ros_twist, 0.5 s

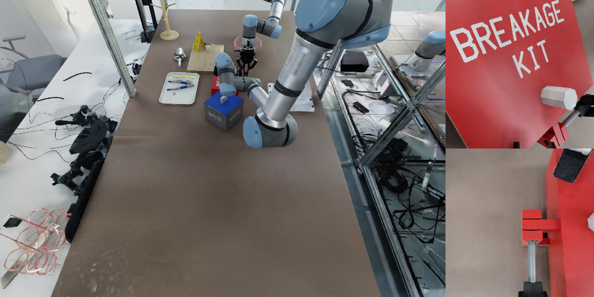R 270 -153 71, 2 26 -96, 100 -9 0, 20. L 322 -17 98, -29 -50 -82, -42 -70 58, 29. Camera 377 1125 1005, 2 -58 -81, -100 -3 0

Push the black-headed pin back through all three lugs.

right_twist: {linear: {x: 0.001, y: 0.009, z: -0.002}, angular: {x: 0.01, y: 0.00, z: 0.00}}
right_gripper: {position: 0.000}
left_twist: {linear: {x: 0.000, y: 0.000, z: 0.000}, angular: {x: 0.00, y: 0.00, z: 0.00}}
left_gripper: {position: 0.030}
